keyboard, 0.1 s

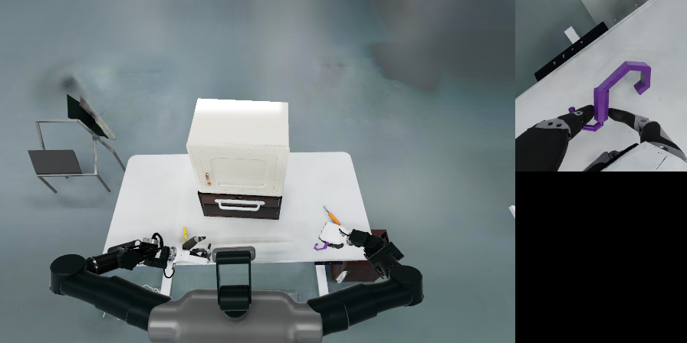R 318 1226 476, 6 100 8, -84 0 54, 13, tips 9 119 202, 7 161 209, -5 121 139, -23 127 137, -41 133 146. L -185 1127 446, 44 35 83, 51 66 -55, 29, tips 4 109 199, 6 166 204, 14 120 137, 31 123 129, 49 129 136. Camera 1267, 1 82 57, 100 -1 0

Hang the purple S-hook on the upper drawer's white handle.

R> x13 L> z4
